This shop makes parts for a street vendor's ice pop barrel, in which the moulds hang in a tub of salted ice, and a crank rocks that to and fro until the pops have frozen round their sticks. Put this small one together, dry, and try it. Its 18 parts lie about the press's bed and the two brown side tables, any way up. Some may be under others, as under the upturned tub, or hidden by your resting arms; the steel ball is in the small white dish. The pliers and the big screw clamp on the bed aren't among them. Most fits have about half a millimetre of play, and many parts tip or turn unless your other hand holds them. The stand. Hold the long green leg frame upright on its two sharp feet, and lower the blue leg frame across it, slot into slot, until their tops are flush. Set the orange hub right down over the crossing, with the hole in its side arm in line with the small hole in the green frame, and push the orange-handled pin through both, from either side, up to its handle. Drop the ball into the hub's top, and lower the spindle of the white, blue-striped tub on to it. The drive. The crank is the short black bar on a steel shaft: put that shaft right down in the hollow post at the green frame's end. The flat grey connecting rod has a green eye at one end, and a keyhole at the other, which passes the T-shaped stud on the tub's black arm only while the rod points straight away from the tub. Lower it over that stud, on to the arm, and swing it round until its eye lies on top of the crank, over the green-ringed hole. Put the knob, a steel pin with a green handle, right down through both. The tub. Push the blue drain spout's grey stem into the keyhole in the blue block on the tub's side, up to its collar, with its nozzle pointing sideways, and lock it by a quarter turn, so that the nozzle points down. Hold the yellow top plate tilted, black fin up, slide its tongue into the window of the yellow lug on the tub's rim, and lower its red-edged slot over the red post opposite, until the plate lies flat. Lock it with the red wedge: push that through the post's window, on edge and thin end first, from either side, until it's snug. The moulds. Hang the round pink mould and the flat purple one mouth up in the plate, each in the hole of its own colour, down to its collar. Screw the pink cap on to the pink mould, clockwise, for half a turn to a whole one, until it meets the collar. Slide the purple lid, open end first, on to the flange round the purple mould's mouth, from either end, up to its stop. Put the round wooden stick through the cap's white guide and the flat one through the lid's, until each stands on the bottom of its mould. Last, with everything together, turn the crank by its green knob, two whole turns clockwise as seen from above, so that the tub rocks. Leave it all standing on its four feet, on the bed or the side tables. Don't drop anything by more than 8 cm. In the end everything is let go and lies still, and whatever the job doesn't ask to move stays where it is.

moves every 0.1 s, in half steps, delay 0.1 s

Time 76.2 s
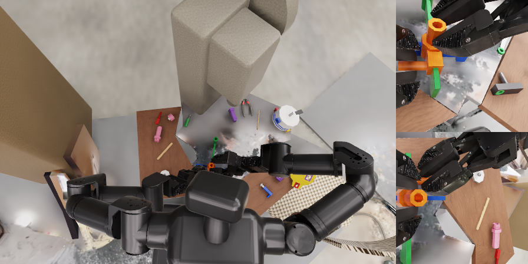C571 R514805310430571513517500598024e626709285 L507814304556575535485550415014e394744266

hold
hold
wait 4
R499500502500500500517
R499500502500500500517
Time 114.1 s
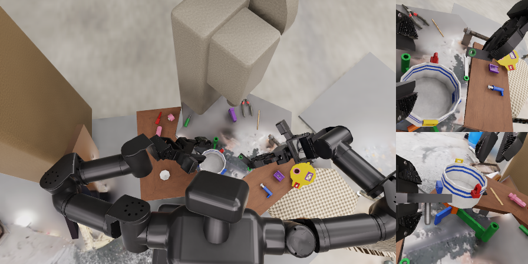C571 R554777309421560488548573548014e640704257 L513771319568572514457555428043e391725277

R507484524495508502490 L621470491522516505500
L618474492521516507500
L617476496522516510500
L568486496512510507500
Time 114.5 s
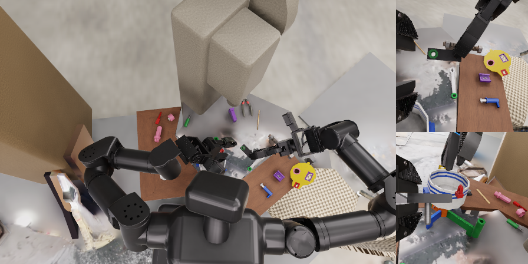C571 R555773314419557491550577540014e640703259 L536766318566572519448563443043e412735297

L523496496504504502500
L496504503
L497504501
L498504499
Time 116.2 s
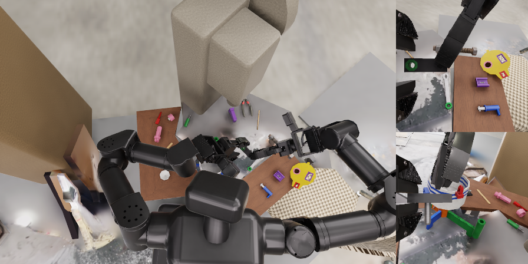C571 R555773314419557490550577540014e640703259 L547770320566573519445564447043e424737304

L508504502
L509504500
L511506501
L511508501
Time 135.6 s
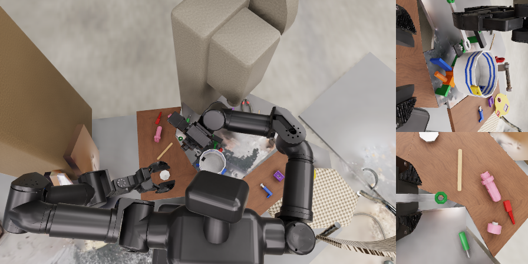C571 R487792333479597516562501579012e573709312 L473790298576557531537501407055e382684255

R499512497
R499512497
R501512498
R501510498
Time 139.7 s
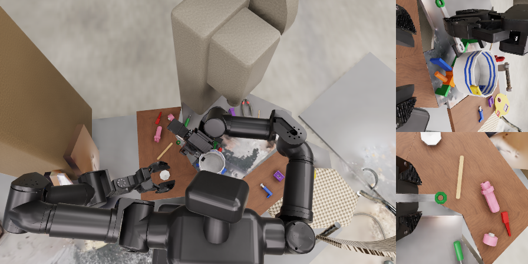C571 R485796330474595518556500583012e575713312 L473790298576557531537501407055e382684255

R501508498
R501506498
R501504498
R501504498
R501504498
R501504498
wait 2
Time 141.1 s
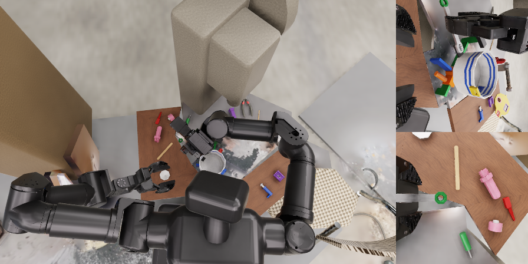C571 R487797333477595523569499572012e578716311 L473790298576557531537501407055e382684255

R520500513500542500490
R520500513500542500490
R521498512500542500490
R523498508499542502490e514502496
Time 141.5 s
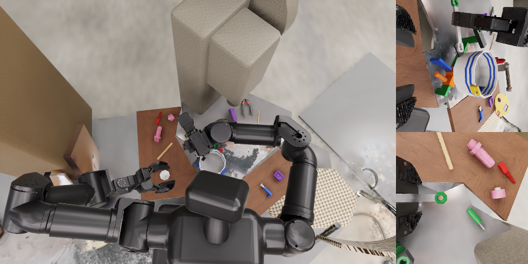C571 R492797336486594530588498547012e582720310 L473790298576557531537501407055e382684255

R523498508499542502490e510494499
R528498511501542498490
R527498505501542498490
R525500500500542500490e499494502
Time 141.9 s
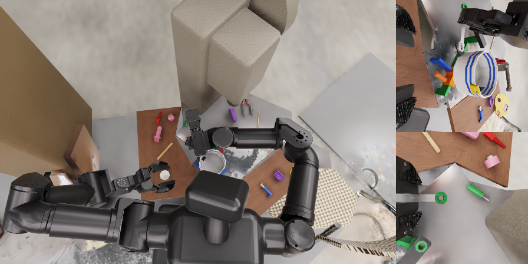C571 R497796339496594533598498518012e583721309 L473790298576557531537501407055e382684255

R523500499500542500490e495482504
R529496502504542497490
R525498496501542498490
R523500492500542500490e485488506
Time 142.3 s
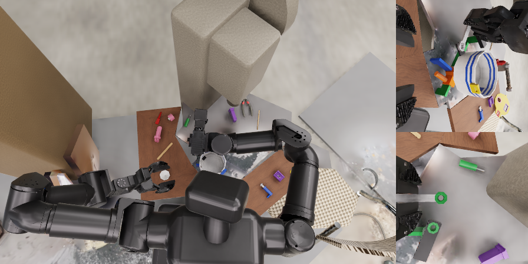C571 R503796339507594533599498486012e583720309 L473790298576557531537501407055e382684255

R522500489500540500490e479478509
R524496493503540499490
R524498490501542498490
R523498487501542498490e464462512
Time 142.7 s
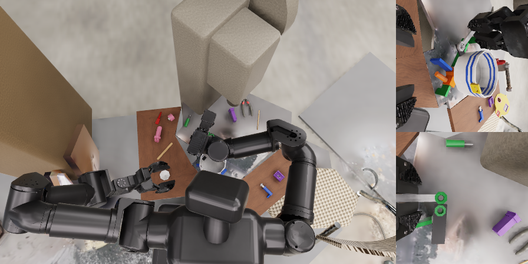C571 R508797337516594530590499456012e579719310 L473790298576557531537501407055e382684255

R516496495501524498490
R504498500
hold
hold
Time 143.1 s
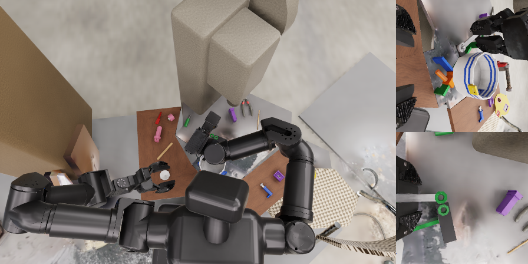C571 R510796336521594527582498443012e576715312 L473790298576557531537501407055e382684255

R499498502502496501490
R498500504504494502490
R501498503504494500490
R502496501505498498490e483460506
R500496500506498497490e474452506
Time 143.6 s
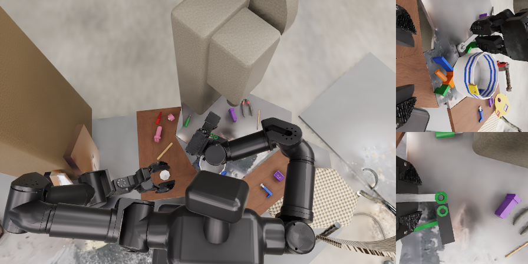C571 R510796336519594529584500445012e576714312 L473790298576557531537501407055e382684255

R499494502507496495490
hold
hold
hold
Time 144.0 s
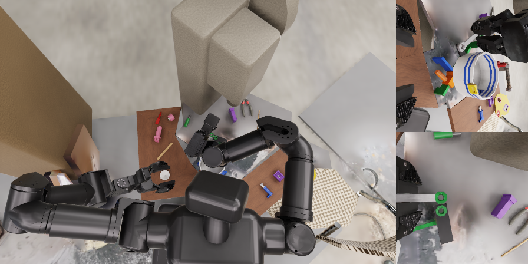C571 R510796337521592532584500446012e572708313 L473790298576557531537501407055e382684255

hold
R504498497500508500490
R507498495501516498490
R508500493501518498490
R508502493501518498490
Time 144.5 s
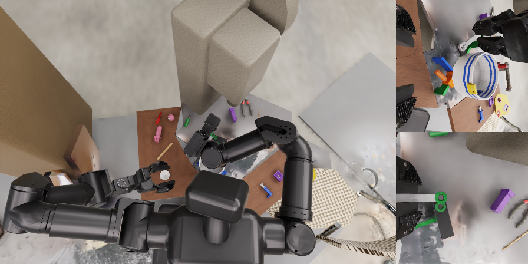C571 R511795336523592532580500440012e571708313 L473790298576557531537501407055e382684255

R511504492501518498490e477490501
R508506490500518500490e475490500
R504504493500510500490
R501504494
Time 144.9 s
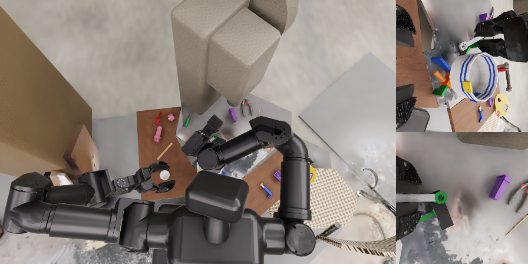C571 R513795335528591530572501431012e567707313 L473790298576557531537501407055e382684255

R500504496
R500504496
R500504496
R500504496
R500504496
R500504496
R501504498
R502504501498496499490
R505502503498494499490
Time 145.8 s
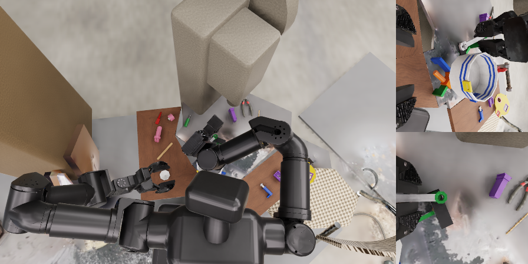C571 R513795335528591530572501431012e567707313 L473790298576557531537501407055e382684255

R507502504
R507500504497496501490
R506500506
R505498507499496502490
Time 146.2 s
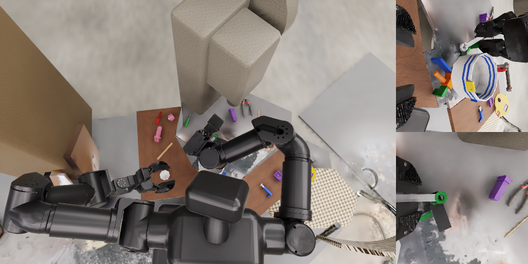C571 R514795336527592529574499433012e569706313 L473790298576557531537501407055e382684255

R501496507
R502496508499496502490
R502496508
R502496505
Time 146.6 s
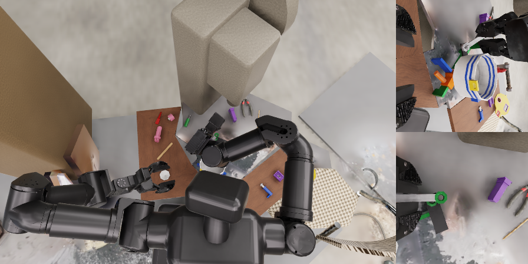C571 R515795337526592529576499435012e572706313 L473790298576557531537501407055e382684255

R498496504
R498498504
R498498504
R498498504
R498498504
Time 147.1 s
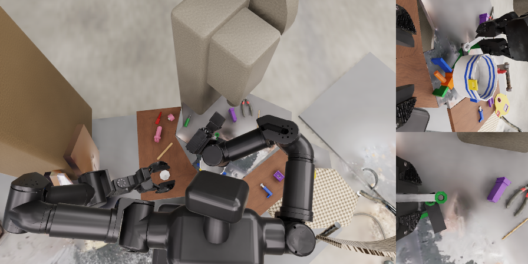C571 R515795337526592529576499435012e572706313 L473790298576557531537501407055e382684255

hold
hold
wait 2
R500502500
R500504500499500502490
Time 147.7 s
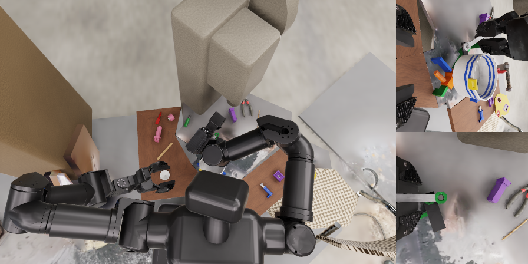C571 R515795337525592529576499435012e572706313 L473790298576557531537501407055e382684255

R498506499
R498504499
R499504497
R499502497499500502514
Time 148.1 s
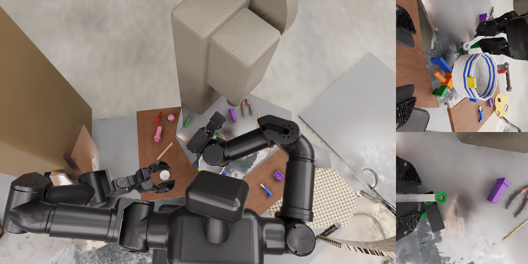C571 R515796338525592529576500435012e573706313 L473790298576557531537501407055e382684255

R499502497499500502510
R499502497500500500508
R500504496
R500504496
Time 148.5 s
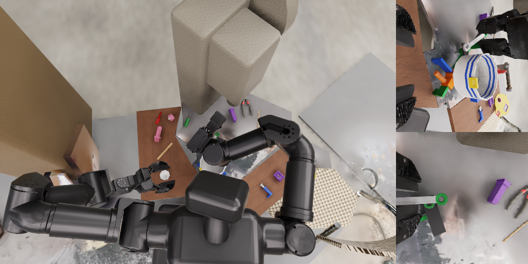C571 R515795338524593529576501435020e573706313 L473790298576557531537501407055e382684255

R502502496
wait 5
R503502504494498503500
R507504508489498508500
R510502515489500512500
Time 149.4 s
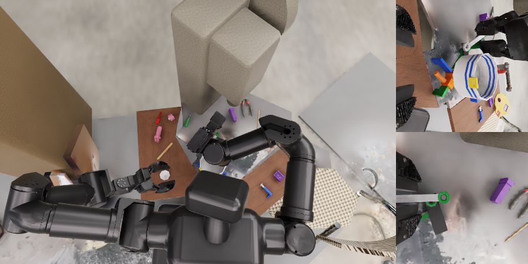C571 R516796337523594526577499436020e575707312 L473790298576557531537501407055e382684255

R507502513489500512500
R507502513489500512500
R506500515489498512500
R505498512493500508500e527520492
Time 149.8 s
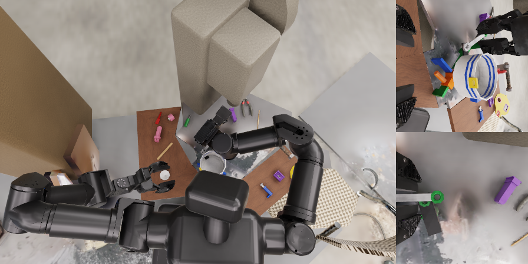C571 R517797339515597518578500437020e583709311 L473790298576557531537501407055e382684255

R500498509e511518497
hold
hold
hold
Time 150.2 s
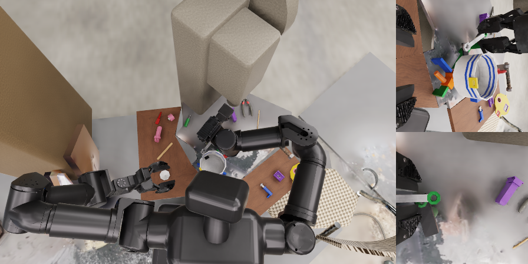C571 R517797340513598516577500437020e586711310 L473790298576557531537501407055e382684255

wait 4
R502500501501498498500
R504502502
R505502503499496497500
R504502505
R504500505
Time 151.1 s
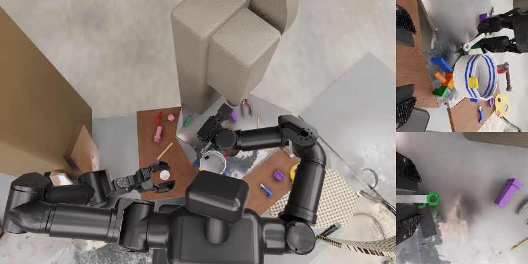C571 R518797341514598517579500438020e586711310 L473790298576557531537501407055e382684255

hold
R504500502500500500480
R502500501500500500480
R502500501500500500487
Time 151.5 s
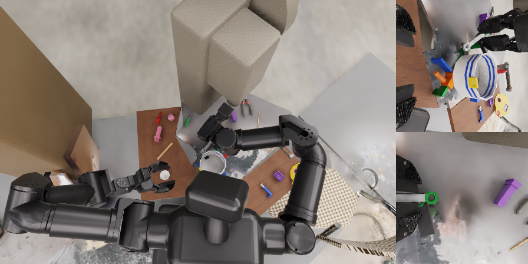C571 R518797341514598516579499438013e586711310 L473790298576557531537501407055e382684255

R500500500500500500490
R500500500500500500490
R500500500500500500490
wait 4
R500498500503500499490
R498496499505500498490
R494496494505502498490
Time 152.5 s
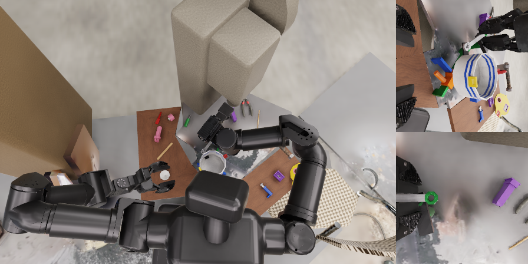C571 R518797341514597517578500438012e586711310 L473790298576557531537501407055e382684255

R491496491503504499490
R492498489500506500490
R493498487500506500490
R490500485500506500490
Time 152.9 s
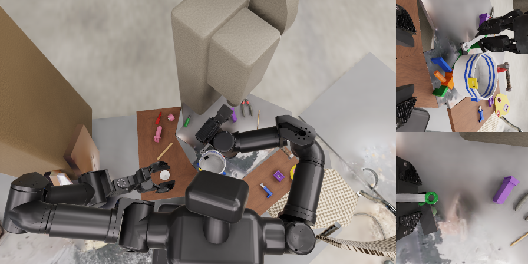C571 R518797340516597519576500435012e584711311 L473790298576557531537501407055e382684255

R488500484500506500490
R490500485500506500490
R490500485
R492500489
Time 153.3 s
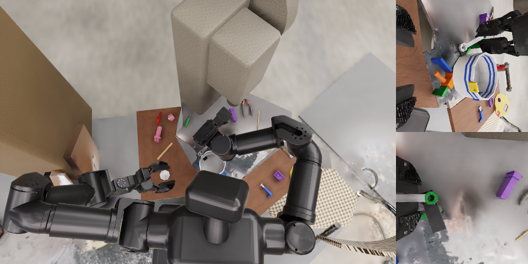C571 R516797338517597518573500432012e582711311 L473790298576557531537501407055e382684255

R497500494
hold
hold
hold
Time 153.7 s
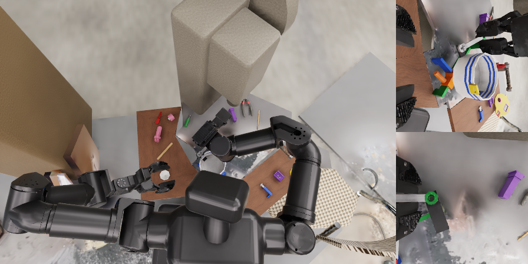C571 R516797337517597518573500432012e581711311 L473790298576557531537501407055e382684255

R499500497499502502490
R501500498
hold
R501500498
R501502498499502502490
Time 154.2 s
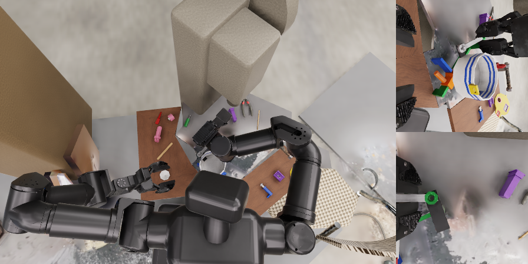C571 R516797337516597518573500432012e582712311 L473790298576557531537501407055e382684255

hold
hold
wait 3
R500500500499500502514
R500500500499500502509
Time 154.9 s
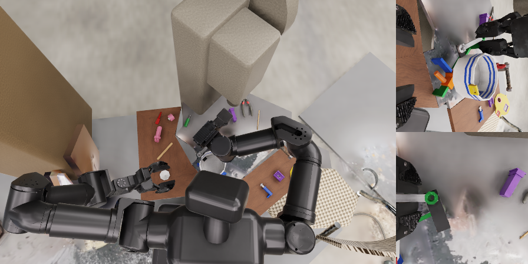C571 R516797336516597517572501431012e582712311 L473790298576557531537501407055e382684255

R499500502500500500506
hold
hold
hold
